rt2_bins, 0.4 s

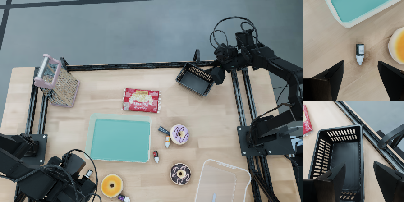R 301 -298 94, 23 63 -74, 82 -54 -21, 38. L -115 234 85, 18 -17 -97, -56 -83 4, 47. Camera -162 -29 949, 35 -1 -94, -4 -100 0

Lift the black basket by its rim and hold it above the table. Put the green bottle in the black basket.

0 130 126 125 128 131 127 141 126 129 126 131 122 131 113
